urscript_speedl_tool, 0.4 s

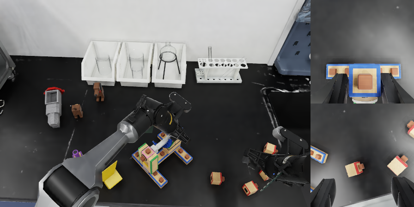R 286 589 271, -16 88 44, 88 33 -35, 56. L 67 635 422, 35 88 32, 66 0 -75, 31. Camera 766, 0 76 65, 100 0 0

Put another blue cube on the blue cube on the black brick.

speedl(in_tool([0.000, 0.000, 0.000, 0.00, 0.00, 0.00]), a=5) # right
rq_move(109) # right
speedl(in_tool([-0.007, 0.000, 0.011, -0.01, -0.01, 0.01]), a=5) # left
rq_move(255) # left
